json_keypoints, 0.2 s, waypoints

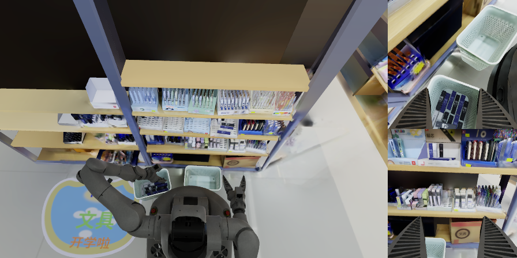R 338 -270 539, 93 -2 -37, -1 -100 4, 116. L 422 223 304, 30 -33 -89, -81 -59 -5, 99. Camera -109 -12 1783, 54 0 -84, 2 -100 1
{"right": {"points": [225.9, -267.1, 582.8, 338.2, -201.6, 536.3, 336.9, -338.0, 541.4]}, "left": {"points": [385.2, 262.7, 411.3, 373.8, 187.6, 301.0, 469.7, 257.7, 307.5]}}

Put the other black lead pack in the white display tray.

{"left": {"points": [380.8, 293.1, 386.9, 362.7, 220.6, 275.1, 462.6, 289.5, 280.2]}}
